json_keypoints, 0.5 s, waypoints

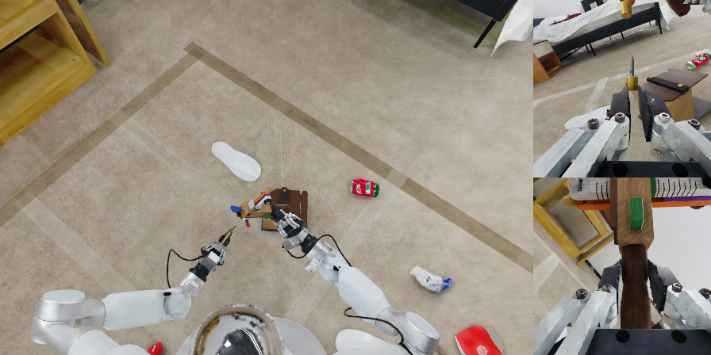R 511 -73 360, 63 72 29, 25 -53 81, 24. L 450 75 281, 83 -56 -6, -54 -77 -34, 10. Camera 80 -30 1531, 43 -2 -90, -1 -100 2
{"right": {"points": [435.0, -159.5, 325.5, 505.4, -61.3, 342.1, 516.1, -84.6, 377.4]}, "left": {"points": [350.9, 142.1, 288.7, 442.2, 63.8, 276.2, 458.5, 86.9, 286.3]}}

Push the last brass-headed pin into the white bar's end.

{"right": {"points": [434.8, -159.7, 325.2, 508.1, -67.8, 351.3, 513.0, -78.4, 367.5]}, "left": {"points": [354.6, 114.5, 319.2, 448.9, 39.5, 317.8, 459.3, 55.1, 324.7]}}
